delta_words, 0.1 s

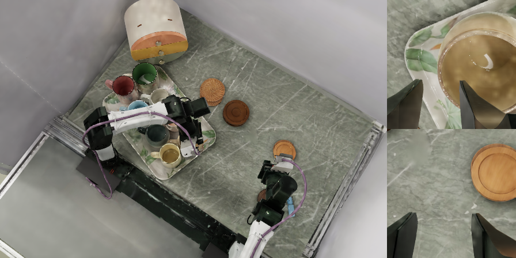R 285 1258 215, 15 45 88, 99 0 -17, 42. L 11 1297 321, 33 85 -41, -94 25 -25, 27. Camera 1439, 0 96 26, 100 0 0

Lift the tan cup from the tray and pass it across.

R left 3 up 7 near 1 tipaway 1 ccw 2 tipright 1 open 1 L close 1
